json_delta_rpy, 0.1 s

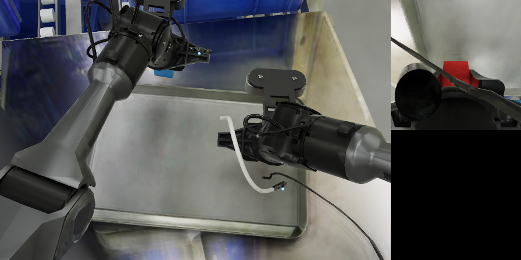R 358 -114 53, 43 -10 -90, 21 98 -1, 38. L 560 27 53, 52 -16 -84, 30 95 1, 33. Camera 8 54 710, 51 -7 -86, -14 -99 0

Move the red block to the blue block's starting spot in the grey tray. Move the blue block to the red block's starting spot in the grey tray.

{"right": {"grip": 0.00}, "left": {"position": {"x": 0.4, "y": -0.2, "z": 6.1}, "rotation": {"roll": -0.1, "pitch": -0.1, "yaw": 0.0}, "grip": 0.00}}
